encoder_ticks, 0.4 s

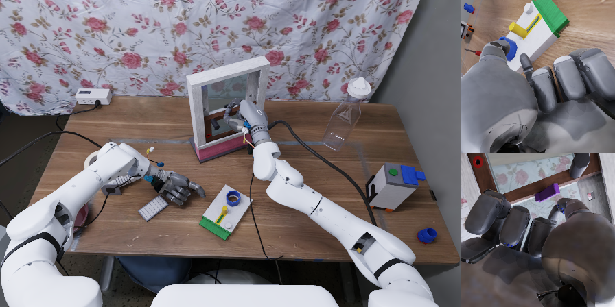R joints -21 -32 -53 -109 -4 -41 -19, 676 28 257, 47 68 -57, -88 43 -21, 0, tips -30 -163 225, -30 -167 226, -13 -144 135, 8 -147 132, 29 -154 129. L joints 7 47 65 -75 -45 46 -47, 474 100 71, -55 -83 -8, 13 1 -99, 21, tips -58 150 224, -58 179 224, -25 147 126, -5 153 128, 13 161 121. Camera -9 17 968, 59 -1 -81, 1 -100 2
1806,1682,1440,810,2004,1585,1829,0,-30,-163,225,-30,-167,226,-13,-144,135,8,-147,132,29,-154,129,2122,2580,2784,1194,1535,2575,1509,21,-58,150,224,-58,179,224,-25,147,126,-5,153,128,13,161,121

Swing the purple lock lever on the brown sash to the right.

1815,1706,1427,852,1997,1604,1821,0,-30,-163,225,-30,-167,226,-13,-144,134,8,-147,132,29,-154,129,2122,2580,2784,1194,1535,2575,1509,23,-58,150,223,-58,179,224,-25,147,126,-5,153,128,13,161,121
